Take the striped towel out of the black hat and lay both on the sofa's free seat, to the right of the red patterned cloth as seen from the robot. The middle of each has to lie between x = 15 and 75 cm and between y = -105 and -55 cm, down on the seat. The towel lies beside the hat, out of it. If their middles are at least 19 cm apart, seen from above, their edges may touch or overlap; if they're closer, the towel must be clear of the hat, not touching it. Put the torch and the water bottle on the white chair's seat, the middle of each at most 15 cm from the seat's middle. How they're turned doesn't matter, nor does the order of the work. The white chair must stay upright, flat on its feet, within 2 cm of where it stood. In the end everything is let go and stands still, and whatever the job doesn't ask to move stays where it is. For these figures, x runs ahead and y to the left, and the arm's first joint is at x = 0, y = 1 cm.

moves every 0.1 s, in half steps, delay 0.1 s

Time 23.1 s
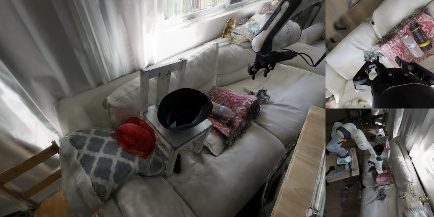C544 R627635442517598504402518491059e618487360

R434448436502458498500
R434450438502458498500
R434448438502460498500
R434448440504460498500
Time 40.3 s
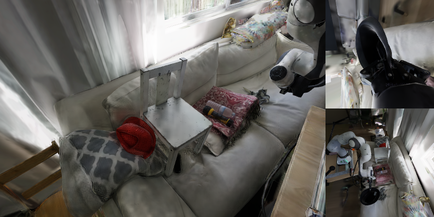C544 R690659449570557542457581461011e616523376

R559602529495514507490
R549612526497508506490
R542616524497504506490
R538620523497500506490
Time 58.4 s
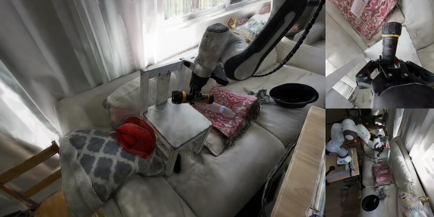C544 R522630395481597513507514401043e610489359

R418538483513476507490
R429554494509484507490
R440564504507492507490
R451564511505498508490
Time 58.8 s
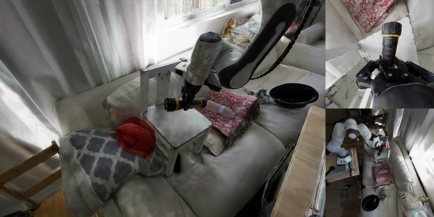C544 R513635390479597514517518403043e603493357

R461548514505500506490
R463540513505500506490
R465532515505502506490
R467528513505502508490
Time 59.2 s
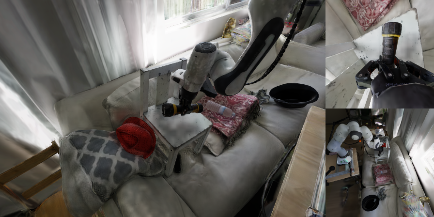C544 R511642391479597514518518403043e599498359

R469526511505502508490
R473526509505502506490
R475522508503500506490
R475522508503500506490
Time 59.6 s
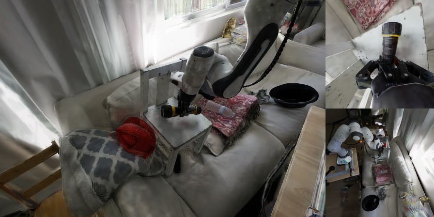C544 R510645391479597514518518403043e597501360

R475522508505500506490
R477520508505500506490
R476516506505500506490
R478512506505502506490
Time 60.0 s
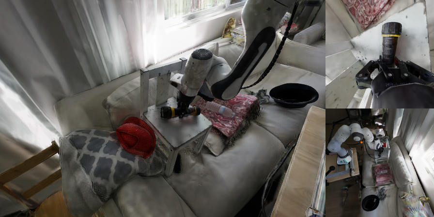C544 R509647391479597514518518403043e596503360

R479508508505502506490
R481506508505502506490
R483504508503500506490
R482504506503500506529
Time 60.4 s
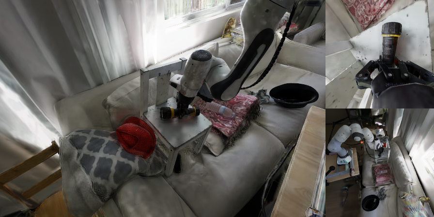C544 R508647391478597515518519403043e595504360

R486506505502502504529
R490506503502502502529
R498508500500500500523
R504510496500500498514
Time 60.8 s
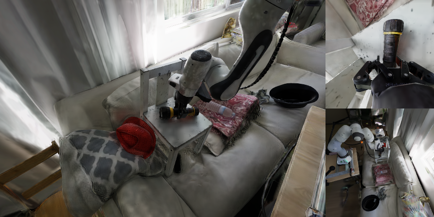C544 R505647393476596516517521404066e594504360

R508512495498500498506
R508510497
R506506499
hold
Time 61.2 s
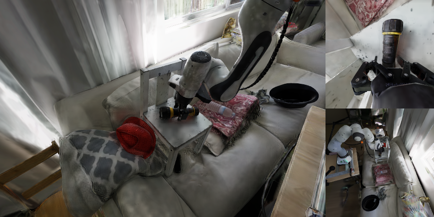C544 R506648392477596516517520403072e594505360

hold
hold
hold
hold
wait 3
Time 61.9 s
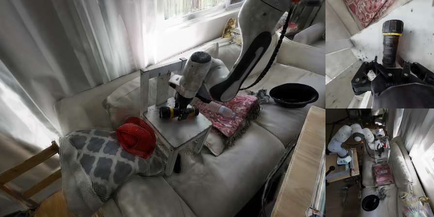C544 R506648392477596516516520403072e594505360

R500498496
R500498496
R500498496
hold
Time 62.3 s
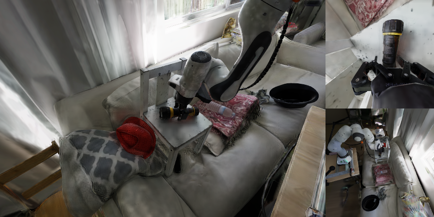C544 R506648392476596516516520403072e594505360

hold
R504500500
R504502500
R504502498
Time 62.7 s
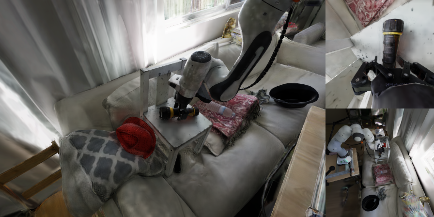C544 R506648392476596516517520403072e594505360

R504502498
R504502498
R508482495
R511462493
R515442491
R523426490
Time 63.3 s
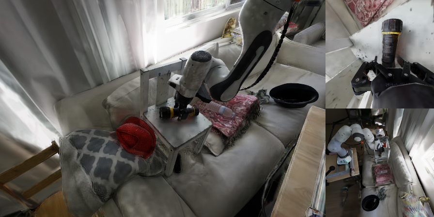C544 R506646391476596514517519403072e596503360

R535402489
R547386488
R571404506502508496513
R590428522499516494513
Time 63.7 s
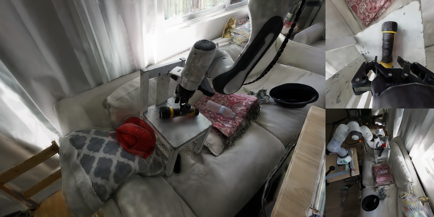C544 R508634391475596514516519403074e602495358

R601454533497520492510
R602476539495522492500
R598486541495524494500e539464488
R592490542495524494500e535470491
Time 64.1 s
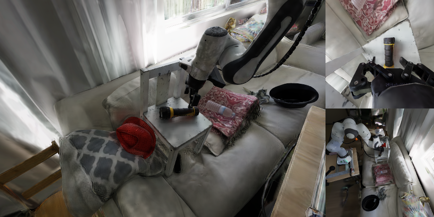C544 R522630397480597514506516401084e609488358

R588490544495524494500
R587488548496524496500
R589488550495524494500
R591492552495524494500
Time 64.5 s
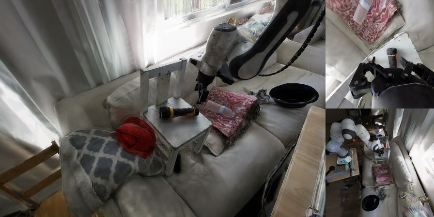C544 R535631404483598513494512401084e615487359

R589494550495524494500
R585498548495524494500
R581504549495526494500
R579510549495526494500e516498503
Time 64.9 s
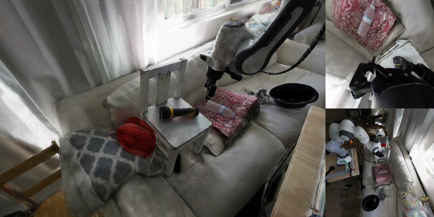C544 R548633412487599511482509402084e621486360

R575518549496526496500
R573530550495526494500
R569538552495526494500
R565546554494528497500
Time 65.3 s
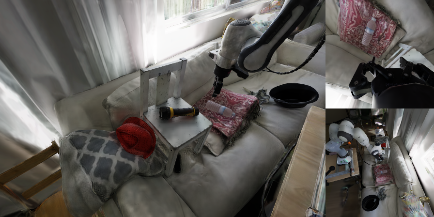C544 R561636417491599509470506405084e624488362

R558556559494528497500
R552566564496528496500
R548570564496528496500
R542578562496530496500
